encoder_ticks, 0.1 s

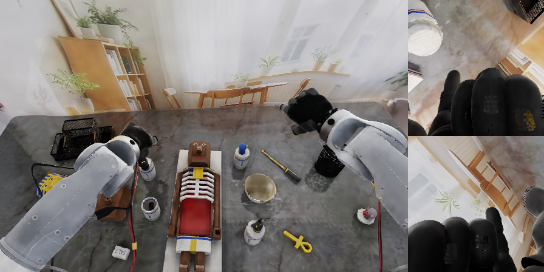R joints -72 -43 69 -96 -83 -15 6, 583 -270 231, 41 11 -90, -87 -25 -43, 38, tips -21 -127 217, -6 -166 202, -6 -114 116, 1 -118 100, 4 -112 83. L joints 68 -60 -55 -93 87 0 -37, 540 176 113, 1 -1 -100, 100 1 1, 60, tips -37 129 201, -25 203 194, -14 134 98, -5 130 90, 3 129 80. Camera 98 -12 714, 66 -1 -75, -1 -100 0
1232,1559,2837,959,1099,1878,2114,38,-21,-127,217,-6,-166,202,-6,-114,116,1,-118,100,4,-112,83,2819,1364,1425,987,3033,2044,1631,60,-37,129,201,-25,203,194,-14,134,98,-5,130,90,3,129,80

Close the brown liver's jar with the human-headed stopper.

1232,1559,2837,959,1099,1878,2114,40,-20,-127,217,-6,-166,202,-6,-114,116,1,-118,100,4,-112,83,2826,1358,1433,1009,3043,2052,1651,61,-36,129,201,-24,202,194,-13,134,98,-5,130,90,3,129,80
